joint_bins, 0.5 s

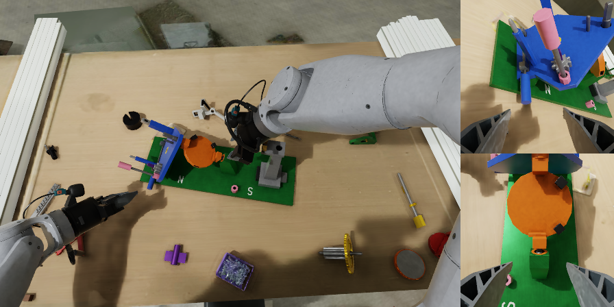R joints -137 79 111 -99 109 5 28, 429 -6 149, 10 47 -88, 97 -23 -1, 50. L joints -44 32 66 -111 -83 35 -25, 343 257 76, 57 -65 -49, -24 -71 66, 49. Camera 101 15 757, 46 -2 -89, -5 -100 0

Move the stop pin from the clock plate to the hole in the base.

128 128 128 128 128 128 128 154 96 110 153 193 119 126 37 153
